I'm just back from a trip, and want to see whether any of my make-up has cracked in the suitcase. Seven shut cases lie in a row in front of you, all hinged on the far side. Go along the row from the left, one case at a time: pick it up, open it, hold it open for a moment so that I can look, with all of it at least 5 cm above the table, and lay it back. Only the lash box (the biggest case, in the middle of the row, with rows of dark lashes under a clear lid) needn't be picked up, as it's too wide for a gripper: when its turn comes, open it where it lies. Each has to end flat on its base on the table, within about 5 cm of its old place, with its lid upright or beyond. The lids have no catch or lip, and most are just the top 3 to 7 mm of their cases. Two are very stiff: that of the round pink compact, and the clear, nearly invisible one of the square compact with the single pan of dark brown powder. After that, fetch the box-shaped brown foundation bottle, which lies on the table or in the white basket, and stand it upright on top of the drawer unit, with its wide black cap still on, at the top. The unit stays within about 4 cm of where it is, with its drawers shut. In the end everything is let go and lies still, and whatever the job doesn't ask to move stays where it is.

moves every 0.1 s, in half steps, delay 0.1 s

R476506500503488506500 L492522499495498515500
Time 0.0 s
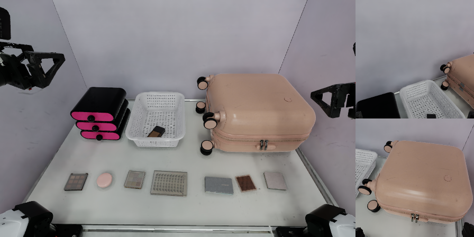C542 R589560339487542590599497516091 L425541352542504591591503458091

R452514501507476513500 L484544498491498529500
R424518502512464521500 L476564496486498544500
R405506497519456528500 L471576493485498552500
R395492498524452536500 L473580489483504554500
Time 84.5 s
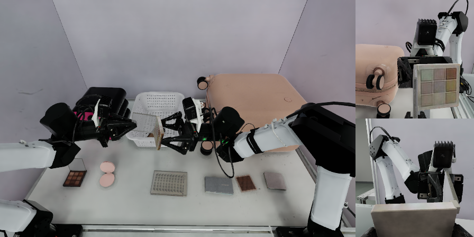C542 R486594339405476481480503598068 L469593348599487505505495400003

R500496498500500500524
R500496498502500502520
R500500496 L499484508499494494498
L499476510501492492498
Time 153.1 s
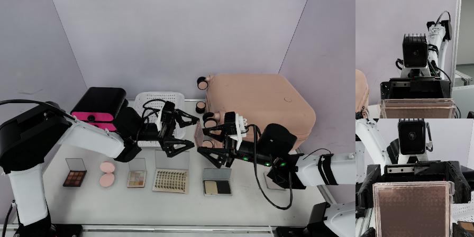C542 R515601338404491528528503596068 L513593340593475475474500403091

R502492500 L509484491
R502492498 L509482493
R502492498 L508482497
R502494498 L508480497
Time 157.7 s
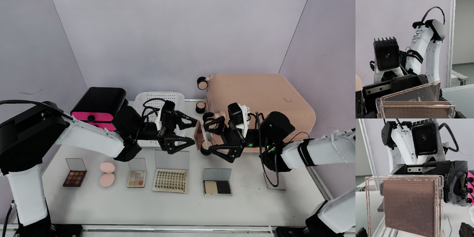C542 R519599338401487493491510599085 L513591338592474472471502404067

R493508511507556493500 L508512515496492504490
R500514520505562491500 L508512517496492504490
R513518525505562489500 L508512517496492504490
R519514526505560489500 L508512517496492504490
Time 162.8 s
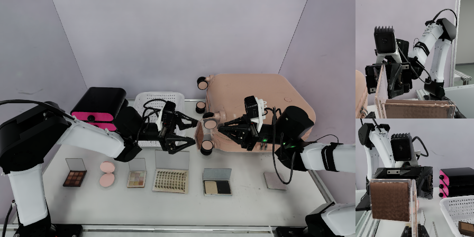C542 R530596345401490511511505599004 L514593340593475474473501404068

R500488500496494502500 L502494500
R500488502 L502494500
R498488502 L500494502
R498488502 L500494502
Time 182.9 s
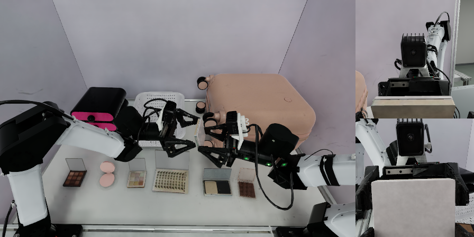C542 R516600338405490528528502596069 L514592339593475474473501404091

hold
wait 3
L502500500500500500464
L500500500500500500464
L500500500500500500477
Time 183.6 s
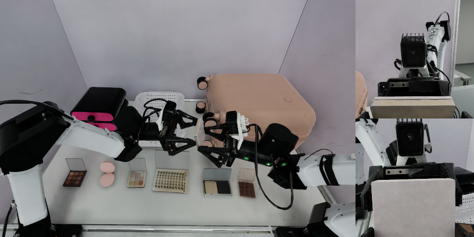C542 R516600338405490528528502596069 L514592339593475474474501404074

L500500498500500500488
L500500498500500500488
L500500498500500500488
R500500502502502500508
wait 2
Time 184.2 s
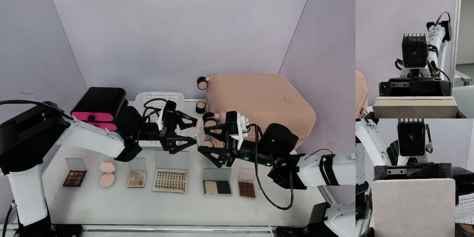C542 R516600338404490528528502596069 L514592339593475475474501403069

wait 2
R502500500500496500500
R506500499498488500500
R510498497496478502500
R513498493492466503500
R517496486490458503500
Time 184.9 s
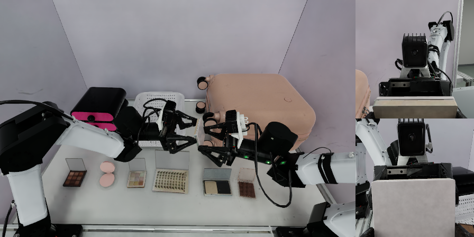C542 R516600339404490525525503597070 L514592340594474477476500403069

R520494480488450503500 L499498490502506500490
R520494476488448503500 L497498486502508500490
R520494478488448503500 L497498488502508500490
R518494478490456503500 L497498488502508500490
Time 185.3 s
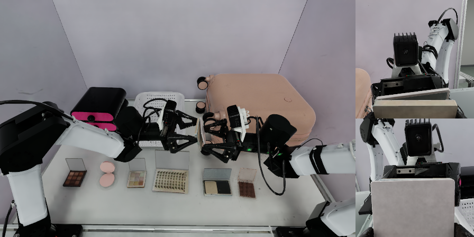C542 R518599339401490507506508599071 L514592341594474478478499403069

R516494480492464503500 L499498490502508500490
R506496483498490500516 L499496490502506500490
R495498488504512500516 L499496494
R490500497508532499516 L502496500
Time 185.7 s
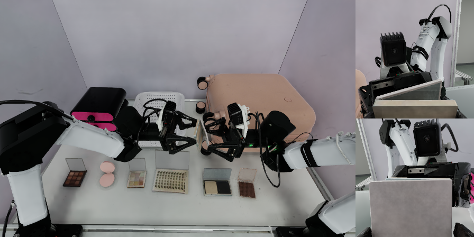C542 R519599338401488495493510599080 L514592339593475473473501404069

R488506501508546497500 L505496512498494498490
R497520506505554493500 L506496516498490498490
R505532512501558490500 L506494520498488496490
R518536516501562488500 L504494520498488496490
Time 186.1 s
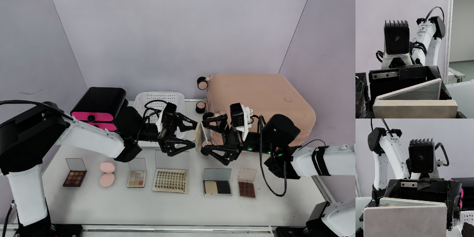C542 R516594336402484511511503599090 L514593337592476470469501405069

R526536520503562488500 L504494518498490498490
R530536521503564486500 L503496514498492498490
R534534523503562486500 L503498510
R534534521503562486491 L503498506
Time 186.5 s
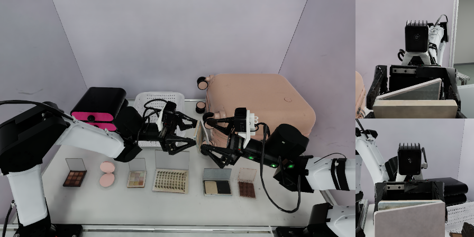C542 R518592337408483536537498593090 L514592339593475474473500404069

R534536523505562485491 L500500504
R535536525503552486487
R537536528500540484493
R549528531499522486489
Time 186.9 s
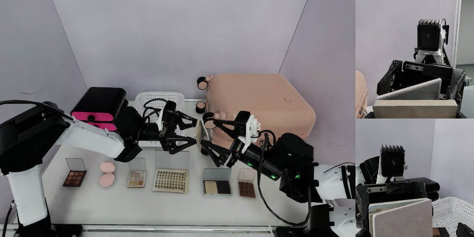C542 R520592338418482555556495582079 L514592339593474475474500403069

R553522523497508488493
R546524518495500490500
R533532507491482489488
R516544494487464487488
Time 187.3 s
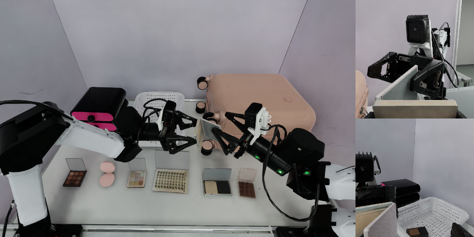C542 R530588345427481565567493574067 L514592339593474475474500403069

R505548489483448488476
R501544486481438492483
R489538475479430494473
R483532470478426496483
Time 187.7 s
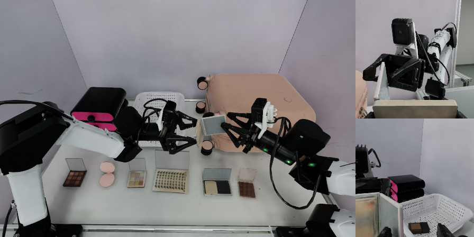C542 R534591349418486556557494582039 L514592339593474475474500403069

R478512458482426502476
R477498452486426505486
R479494452490442505492
R488492457494458505500
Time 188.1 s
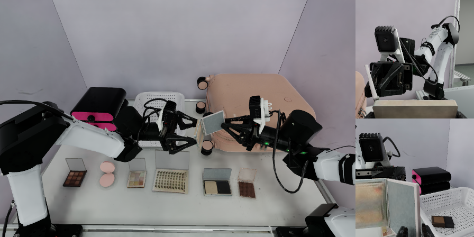C542 R533595349406491534534502594012 L514592339593474474473500404069

R492492465494462505489
R498496476494460503488
R499500486494468501493
R501504492494480501500 L505502485
